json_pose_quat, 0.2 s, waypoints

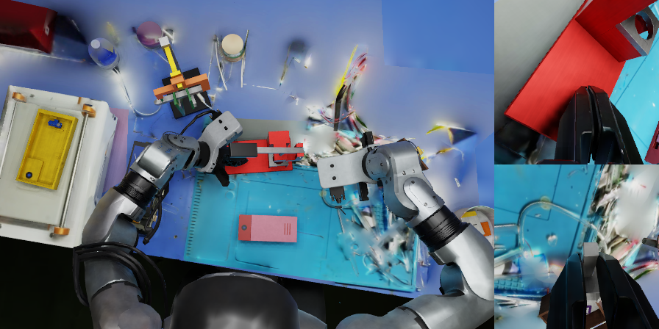R 267 -179 85, 5 19 -98, 98 18 9, 10. L 287 17 19, 5 -71 -70, -71 -52 48, 0. Camera 159 8 873, 14 0 -99, 4 -100 1
{"right": {"position": [0.267, -0.179, 0.085], "rotation": [0.039, -0.634, -0.767, -0.089], "gripper": 0.010}, "left": {"position": [0.287, 0.017, 0.019], "rotation": [0.347, 0.855, -0.346, 0.169], "gripper": 0.000}}

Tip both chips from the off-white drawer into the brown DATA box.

{"right": {"position": [0.281, -0.190, 0.093], "rotation": [0.053, -0.678, -0.725, -0.109], "gripper": 0.000}, "left": {"position": [0.286, 0.018, 0.017], "rotation": [0.343, 0.858, -0.344, 0.165]}}
